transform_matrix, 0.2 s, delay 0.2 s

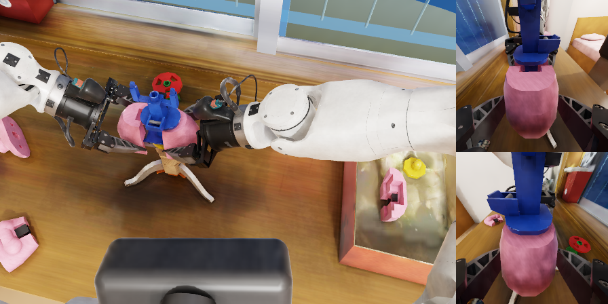R 423 86 155, 19 84 -50, 98 -21 2, 72. L 436 152 154, -16 -86 -49, -98 19 -2, 72. Camera 0 -25 854, 49 2 -87, 2 -100 -1
right matrix: 0.088 0.978 0.188 0.423 0.497 -0.206 0.843 0.086 0.863 0.019 -0.504 0.155; gripper: 0.072
left matrix: -0.114 -0.981 -0.156 0.436 -0.482 0.192 -0.855 0.152 0.869 -0.022 -0.494 0.154; gripper: 0.072

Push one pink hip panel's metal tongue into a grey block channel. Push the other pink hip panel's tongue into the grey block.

right matrix: 0.089 0.978 0.187 0.423 0.496 -0.206 0.843 0.086 0.864 0.018 -0.504 0.156; gripper: 0.031
left matrix: -0.117 -0.980 -0.161 0.434 -0.481 0.198 -0.854 0.143 0.869 -0.023 -0.495 0.153; gripper: 0.031
